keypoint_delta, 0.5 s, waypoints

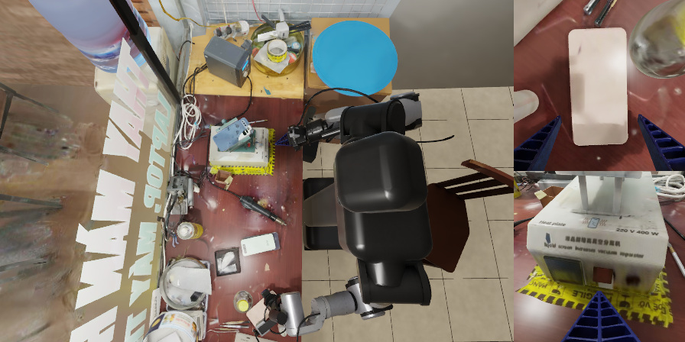R 93 1167 392, -89 42 -17, -19 0 98, 0. L 58 1191 -319, -26 94 -20, -62 -1 78, 89. Camera 1220, 0 98 22, 100 0 0

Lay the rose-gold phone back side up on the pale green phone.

R500500500500500500500500500 L496529498529501468480500532
